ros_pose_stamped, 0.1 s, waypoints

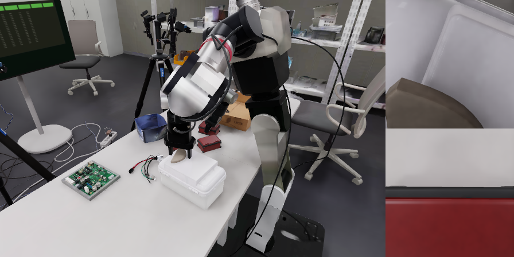R 209 -95 33, 31 3 -95, 9 -100 0, 73. L 122 319 154, 0 0 -100, -95 -30 0, 68. Camera -332 924 745, 46 -71 -53, -84 -54 0
right_pose: {position: {x: 0.2090, y: -0.0947, z: 0.0329}, orientation: {x: -0.986, y: -0.044, z: -0.158, w: 0.009}}
right_gripper: {position: 0.0731}
left_pose: {position: {x: 0.1215, y: 0.3185, z: 0.1539}, orientation: {x: -0.805, y: 0.593, z: 0.002, w: 0.001}}
left_gripper: {position: 0.0676}

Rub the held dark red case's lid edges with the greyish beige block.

right_pose: {position: {x: 0.2087, y: -0.0947, z: 0.0330}, orientation: {x: -0.987, y: -0.043, z: -0.154, w: 0.008}}
right_gripper: {position: 0.0321}
left_pose: {position: {x: 0.1218, y: 0.3177, z: 0.1487}, orientation: {x: -0.804, y: 0.595, z: 0.001, w: 0.001}}
left_gripper: {position: 0.0669}
